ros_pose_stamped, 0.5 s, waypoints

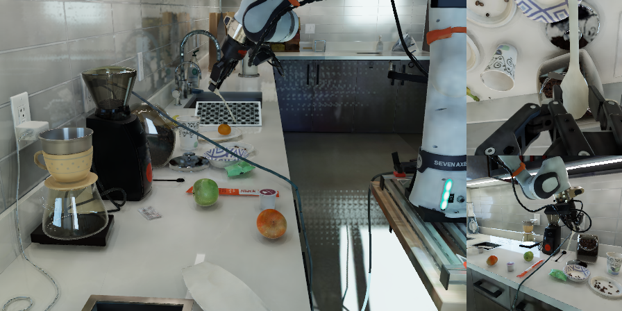R 597 -301 265, 47 -21 -85, 32 95 -6, 33. Camera 437 1143 490, 7 -95 -30, -100 -7 0
pose: {position: {x: 0.5967, y: -0.3010, z: 0.2647}, orientation: {x: 0.149, y: 0.951, z: -0.072, w: 0.259}}
gripper: {position: 0.0332}

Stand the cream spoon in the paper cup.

pose: {position: {x: 0.7323, y: -0.5142, z: 0.2753}, orientation: {x: 0.268, y: 0.869, z: -0.127, w: 0.395}}
gripper: {position: 0.0003}
